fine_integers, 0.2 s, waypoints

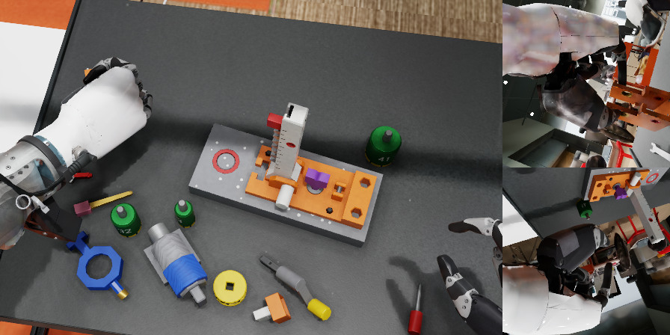R 283 -187 219, 56 71 -42, 64 -6 76, 28, tips 11 83 183, 0 126 183, -11 82 116, -28 85 117, -46 87 119. L 465 202 90, 74 34 -58, -41 91 1, 33, tips 6 -76 185, -4 -128 181, -16 -84 118, -33 -83 117, -51 -87 118. Camera 93 -33 765, 40 6 -91, 14 -99 0
28271,-18692,21937,15164,21183,16572,2810,1057,8322,18278,-26,12617,18252,-1069,8224,11621,-2805,8462,11691,-4596,8692,11882,46523,20181,8970,-4613,21503,2467,3271,597,-7638,18509,-411,-12780,18084,-1565,-8356,11804,-3297,-8312,11656,-5077,-8674,11769

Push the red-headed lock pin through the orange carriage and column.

28271,-18712,21946,15193,21247,16457,3489,1054,8444,18242,-25,12463,18213,-1069,8224,11621,-2805,8462,11690,-4596,8692,11882,46642,19989,9196,-4603,21447,2456,0,597,-7632,18510,-411,-12780,18084,-1563,-8358,11792,-3297,-8312,11655,-5077,-8674,11768
